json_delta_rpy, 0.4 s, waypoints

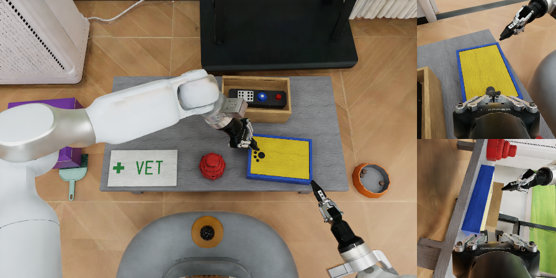R 321 -309 345, 91 40 -10, 2 20 98, 15. L 424 -150 360, -22 -58 -79, -94 35 0, 0. Camera 155 -4 1198, 34 0 -94, -1 -100 0

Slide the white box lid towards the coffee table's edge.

{"right": {"position": {"x": -1.9, "y": 26.0, "z": 6.4}, "rotation": {"roll": 4.2, "pitch": 3.6, "yaw": 1.6}, "grip": 0.23}, "left": {"position": {"x": -8.3, "y": 26.6, "z": 9.7}, "rotation": {"roll": -3.9, "pitch": -5.1, "yaw": -0.7}, "grip": 0.04}}
